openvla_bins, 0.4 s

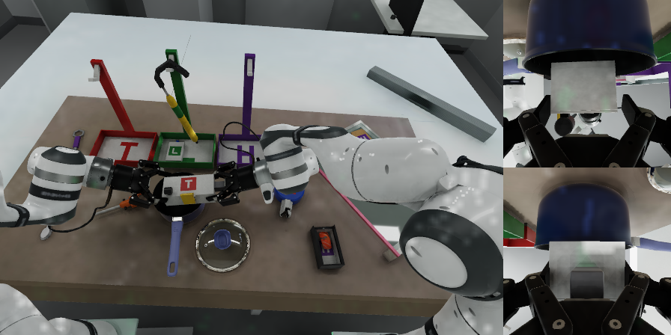R -139 67 839, -94 26 24, 8 82 -57, 73. L -256 63 821, 87 24 43, -4 -83 55, 88. Camera 851, 5 -57 -82

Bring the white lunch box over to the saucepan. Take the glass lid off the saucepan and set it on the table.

129 128 127 128 128 128 96 108 119 112 134 129 143 255
